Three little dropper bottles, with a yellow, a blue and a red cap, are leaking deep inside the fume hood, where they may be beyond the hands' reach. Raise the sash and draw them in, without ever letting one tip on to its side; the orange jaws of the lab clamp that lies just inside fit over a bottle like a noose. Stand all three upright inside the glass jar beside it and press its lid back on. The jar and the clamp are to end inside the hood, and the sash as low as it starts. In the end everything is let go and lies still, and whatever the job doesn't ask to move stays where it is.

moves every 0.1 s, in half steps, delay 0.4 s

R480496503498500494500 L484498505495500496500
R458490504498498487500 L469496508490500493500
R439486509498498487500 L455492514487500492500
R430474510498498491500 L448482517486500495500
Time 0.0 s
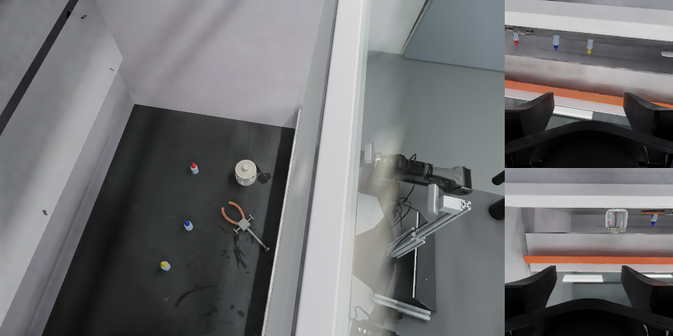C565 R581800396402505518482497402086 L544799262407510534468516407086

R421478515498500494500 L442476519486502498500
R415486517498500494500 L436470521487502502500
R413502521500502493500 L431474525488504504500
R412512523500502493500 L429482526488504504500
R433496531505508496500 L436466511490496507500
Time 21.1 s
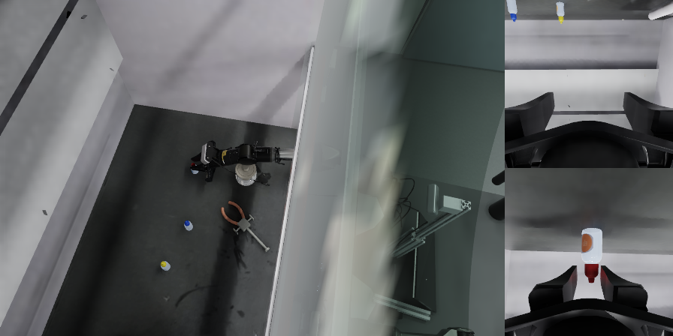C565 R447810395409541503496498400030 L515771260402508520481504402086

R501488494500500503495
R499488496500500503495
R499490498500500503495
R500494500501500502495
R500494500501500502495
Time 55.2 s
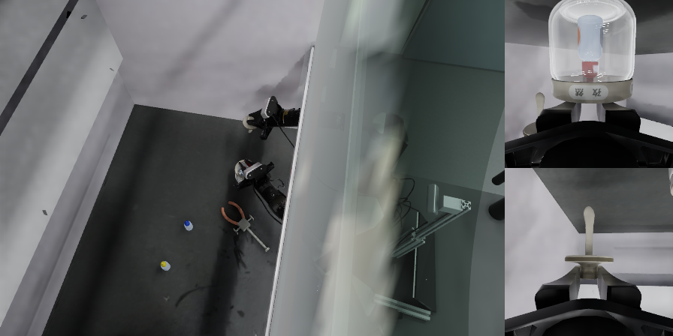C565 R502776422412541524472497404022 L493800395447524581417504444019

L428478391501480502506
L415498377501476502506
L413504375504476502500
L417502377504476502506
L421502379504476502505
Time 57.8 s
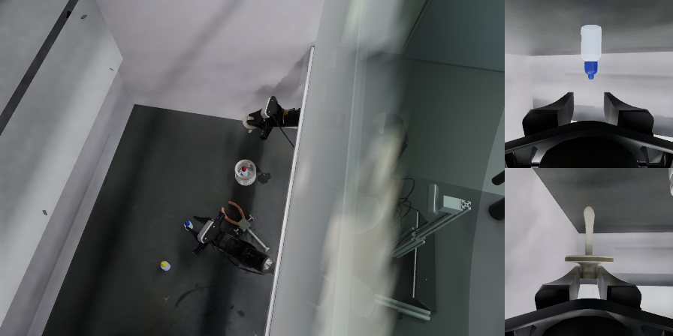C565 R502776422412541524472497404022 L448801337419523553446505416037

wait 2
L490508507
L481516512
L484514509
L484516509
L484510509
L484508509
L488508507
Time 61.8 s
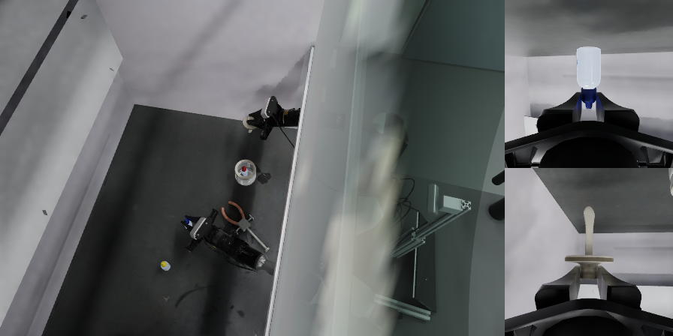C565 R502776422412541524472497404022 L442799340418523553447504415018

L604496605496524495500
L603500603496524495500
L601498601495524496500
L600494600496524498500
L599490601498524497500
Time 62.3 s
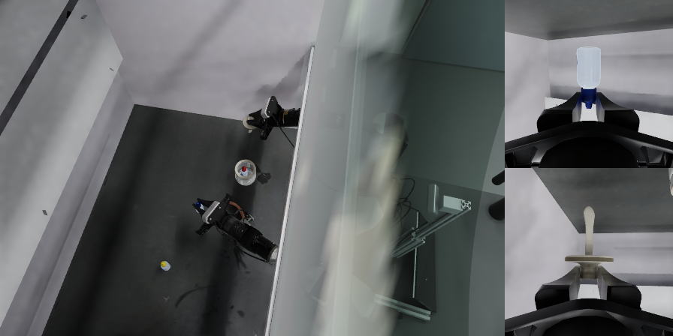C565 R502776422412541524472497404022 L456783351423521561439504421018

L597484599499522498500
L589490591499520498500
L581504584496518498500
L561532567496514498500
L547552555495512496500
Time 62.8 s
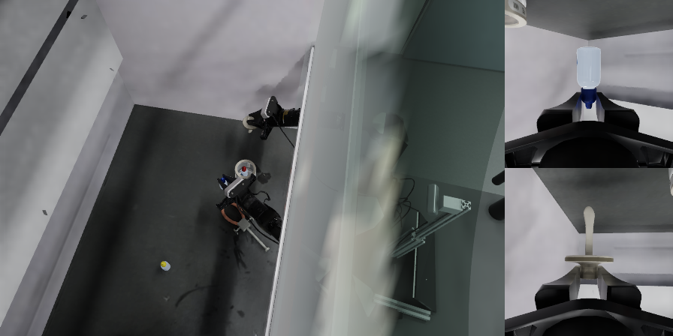C565 R502776422412541524472497404022 L477778372435522573426504433018

L526560538495508496500
L515556526
L508544517
L504534512
L503528510
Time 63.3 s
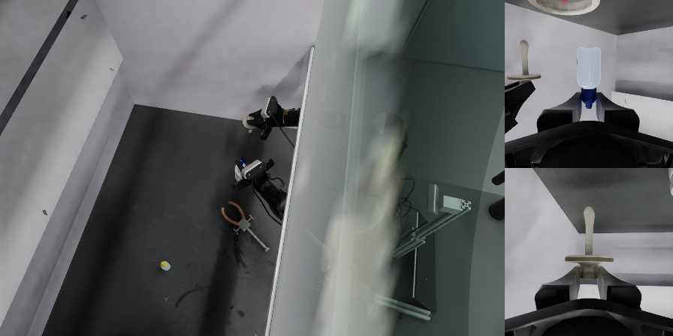C565 R502776422412541524472497404022 L491776385443522579419504441018

L503526510
L503528510
L503526510
L504524509
L504516505
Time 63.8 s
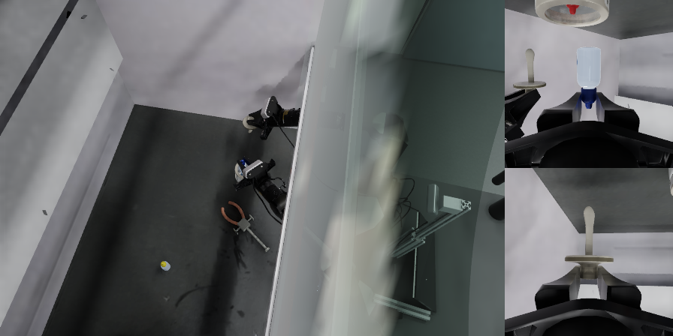C565 R502776422412541524472497404022 L492779386444523580419505442018

L502506503
hold
hold
hold
L501508502
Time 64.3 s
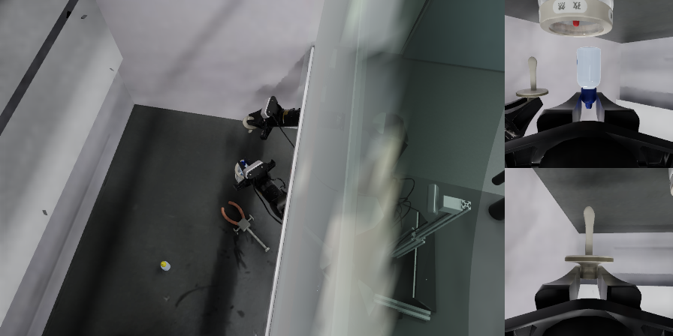C565 R502776422412541524472497404022 L493783388445524580418505442018

L502516503
L502530503
L500542503
L499550498
L496554495
L496556495
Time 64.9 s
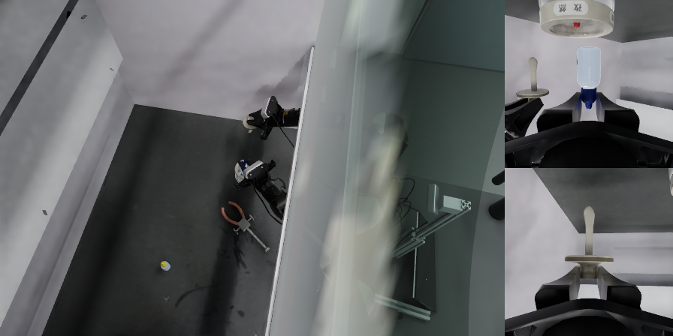C565 R502776422412541524472497404022 L493783388445523580418505443018

L495554496
L495546496
L496538498
L496520498
L496508498
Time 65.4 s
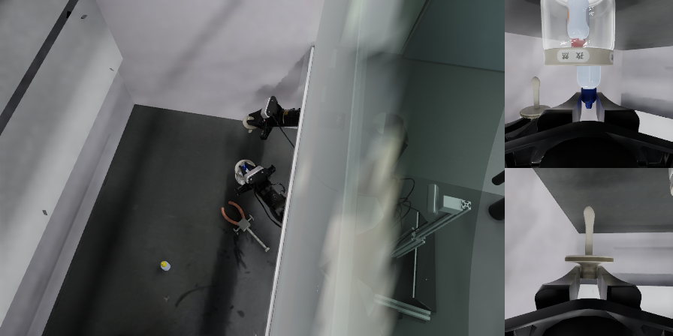C565 R502776422412541524472497404022 L493794388445524580418504443018

L498502497
L498502497
L498502497
hold
hold
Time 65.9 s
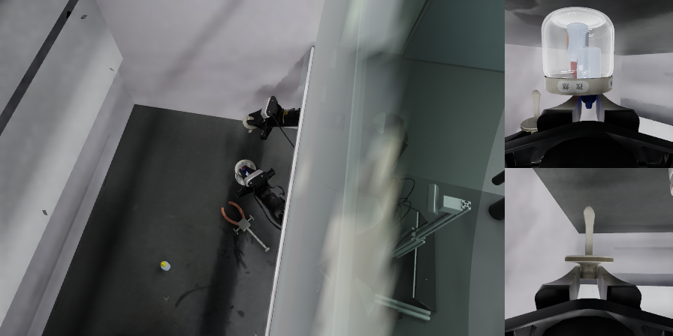C565 R502776422412541524472497404022 L493799388445524580418504443018

hold
hold
hold
hold
L496498498
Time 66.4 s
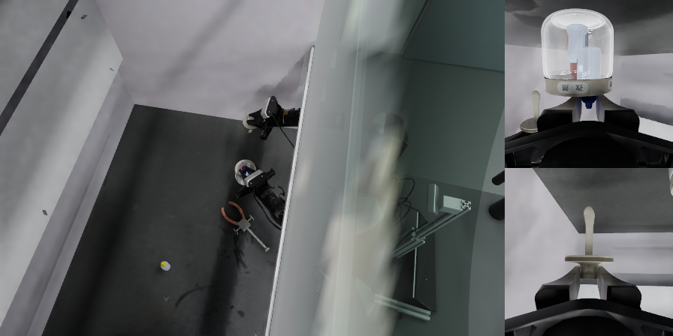C565 R502776422412541524472497404022 L493800387445524580418504443018

L496498498
L497498500500500500514
hold
L499498498500500500496
L499498498500500500495
L499498498500500500495
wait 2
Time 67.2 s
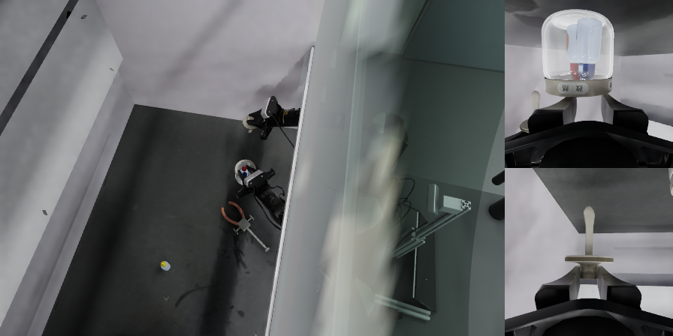C565 R502776422412541524472497404022 L493800387445524580418505443028

hold
hold
hold
L500500500500500500505
L500498500500500500505
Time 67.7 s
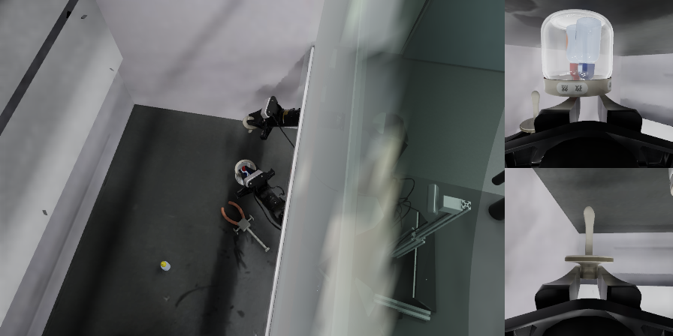C565 R502776422412541524472497404022 L493800387445524580418505443021

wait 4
L500484500
L500466500
L490456483500496500500
L479450466500494500500
L458466434500488500500
L441490409499482498500
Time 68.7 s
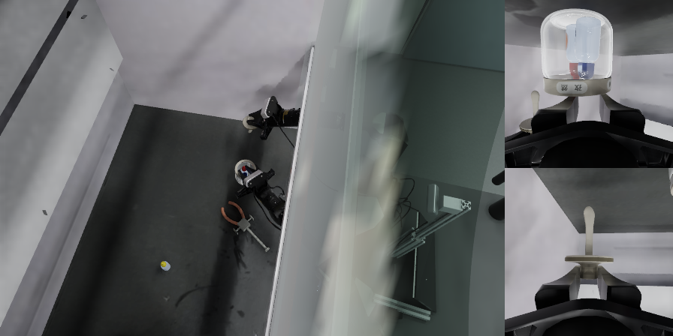C565 R502776422412541524472497404022 L493799387445524580418505443026

L431512392497480500505
L427518387498478501505
L427514387500478500500
L429512389501478502500
L430512390501478502500
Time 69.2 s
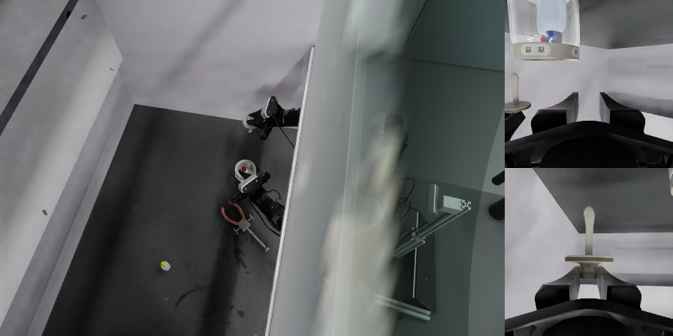C565 R502776422412541524472497404022 L486791376439524576423504437027

L430514390500476500500
L430516390500476500505
L429516389498476501505
L427518387500476500500
L427518387500476500500
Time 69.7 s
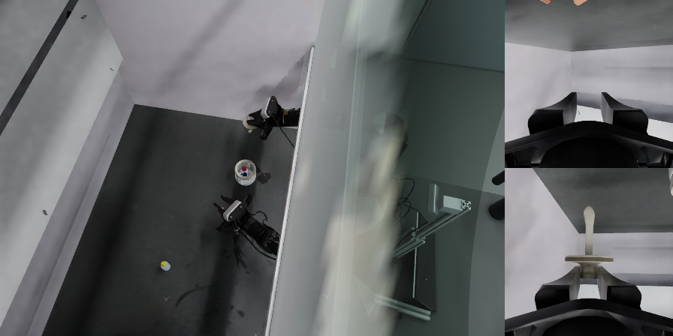C565 R502776422412541524472497404022 L470793352428523565434504425030

L427518387500476500500
L429520389499476498500
L429524393499478498505
L429526396499478498505
L430530410499480498500
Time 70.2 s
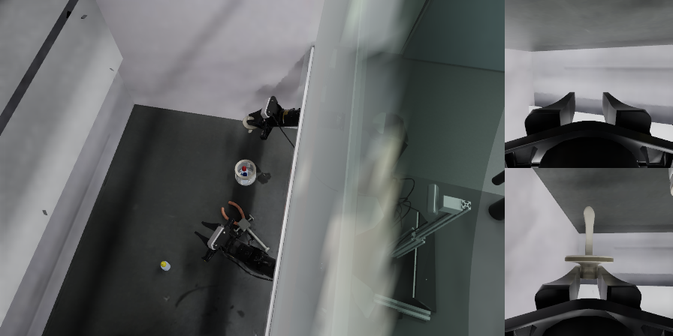C565 R502776422412541524472497404022 L455794328417523551449504414034

L432534426499484498500
L438538457498490497500
L442542483499494496500
L457542502498498494500
L468538511498500494500
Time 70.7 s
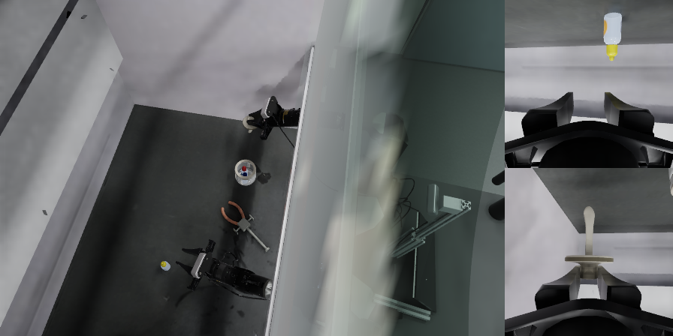C565 R502776422412541524472497404022 L440794305409521537463504407038

L482532509
L491524504
L495520504
L498518504
L498518504
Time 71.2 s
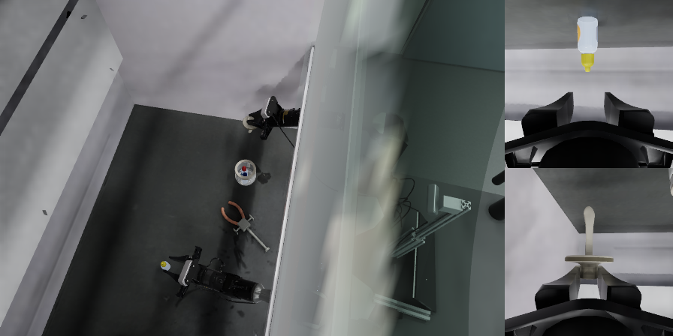C565 R502776422412541524472497404022 L431798302408522533467504406038

L497518502
L498516501
L498510501
hold
hold
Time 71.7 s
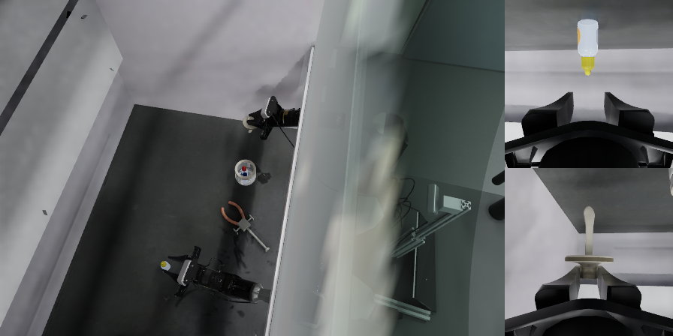C565 R502776422412541524472497404022 L430799302408522533467504406038

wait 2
L491506504
L480514507
L483514508
L485516506
L485514506
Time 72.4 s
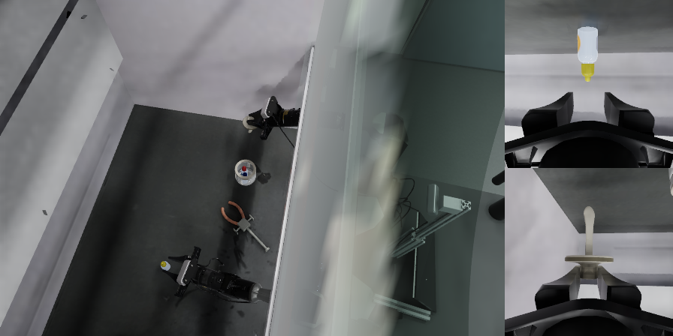C565 R502776422412541524472497404022 L430801302409523533467504406038

L485510506
L485510506
L489506506
L489504506
L489504506
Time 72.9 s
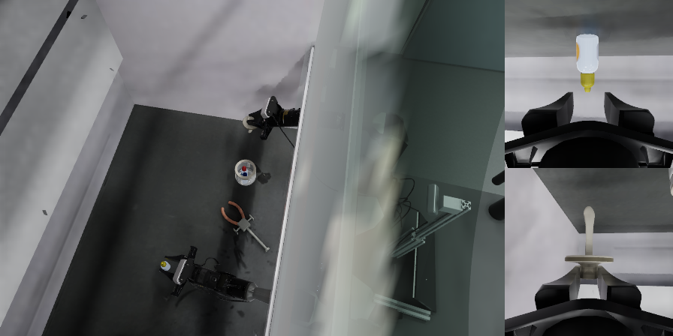C565 R502776422412541524472497404022 L426804303409524533467504406038

L491502504
L495500504501500502495
L500496503501500502495
L500492503500500503495
L500490503500500503495
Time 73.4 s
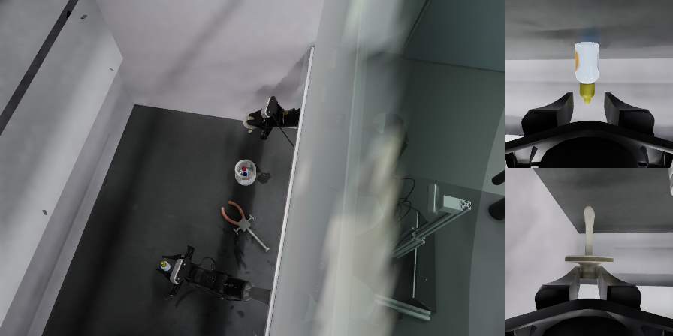C565 R502776422412541524472497404022 L423807304409524533467504406038

L500490503500500503495
L501490502501500502495
L501494502501500502495
L502494503501500502495
L502494503501500502495
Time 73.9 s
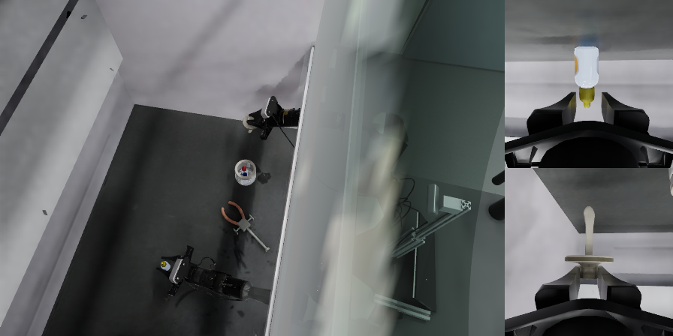C565 R502776422412541524472497404022 L423808304409524533467504406030

L501494502501500502495
L501496502500500500495
L500496500500500500495
L500496500500500500495
L500496500500500500495
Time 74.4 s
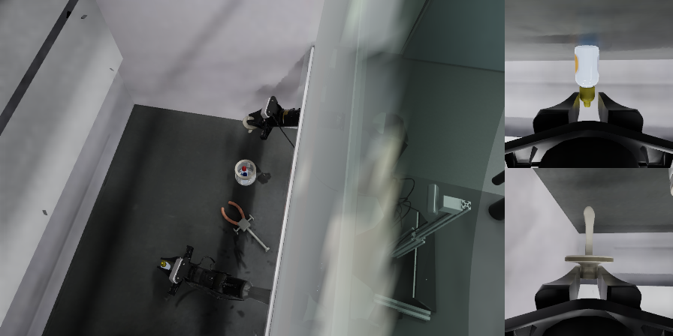C565 R502776422412541524472497404022 L423808304409524533467504406022

L500496500500500500495
L500496500500500500495
L500496500500500500495
L500496500500500500495
L500498500500500500495
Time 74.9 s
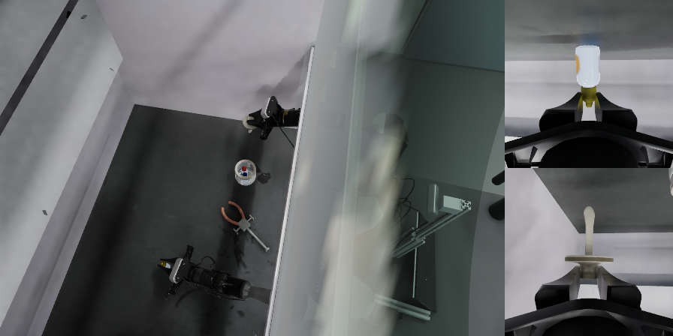C565 R502776422412541524472497404022 L423808305409524533467504406014

L500498500500500500495
L500500500500500500507
hold
hold
hold
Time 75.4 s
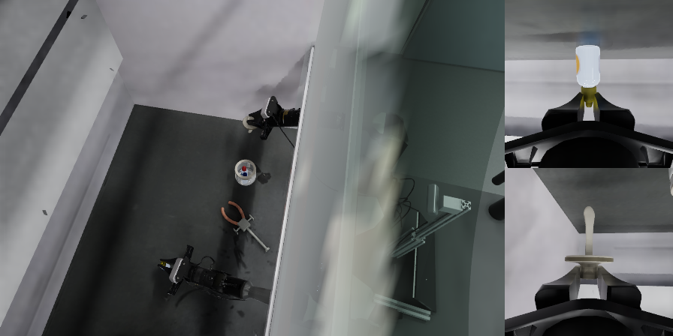C565 R502776422412541524472497404022 L423807305408524533467504406011

L504484499
L508468497
L517438500
L524420499
L545424524499506498500
L562438549499512498500
